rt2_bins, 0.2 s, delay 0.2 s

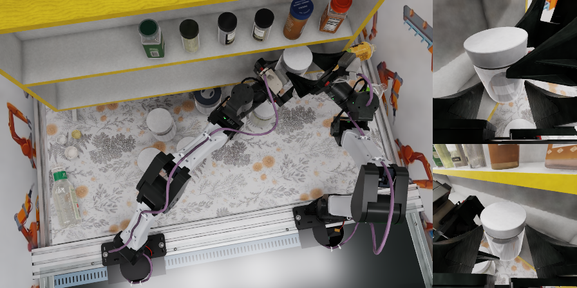R 408 -263 263, 77 60 20, 63 -77 -9, 82. L 412 -233 208, 47 -88 5, -87 -47 -13, 82. Camera 36 42 1130, 22 -4 -98, -18 -98 0

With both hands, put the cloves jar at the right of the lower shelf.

0 129 128 125 128 128 128 78 130 128 125 128 128 128 77
